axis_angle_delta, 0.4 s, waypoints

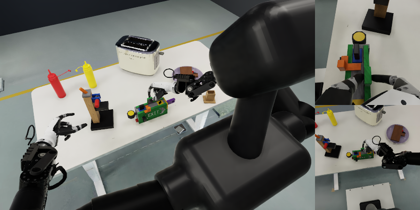R 485 1 107, 9 74 -67, 100 -9 3, 10, tips -21 122 182, -23 158 202, -34 117 152, -55 123 145, -76 129 139. L 437 329 207, 27 -95 -14, 93 30 -23, 90, tips 18 105 167, 18 223 177, 30 145 130, 52 150 125, 74 154 119. Camera -105 274 811, 58 -31 -75, -47 -88 0

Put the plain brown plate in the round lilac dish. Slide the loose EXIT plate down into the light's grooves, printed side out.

right position: 0.0 0.1 -0.6; rotation: -0.80 0.52 0.29 0.1; gripper: 0.0; thumb: 0.0 0.0 0.0; index: 0.0 0.0 0.0
left gripper: 9.5; index: 0.0 0.0 0.0; little: 0.0 0.0 0.0
